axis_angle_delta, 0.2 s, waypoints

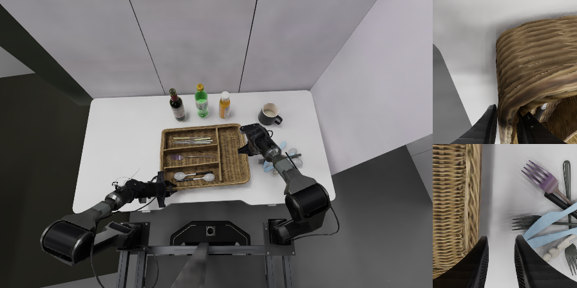R 320 -216 125, 10 -10 -99, 17 -98 12, 22. L 175 140 68, 15 -52 -84, 99 7 13, 17. Camera 29 -39 1012, 35 -1 -94, -2 -100 1

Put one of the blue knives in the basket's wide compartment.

right position: 0.7 -3.2 0.2; rotation: 0.19 -0.08 -0.98 12.8; gripper: 2.3
left position: 0.0 0.0 0.0; rotation: -0.30 0.68 0.67 0.1; gripper: 0.8
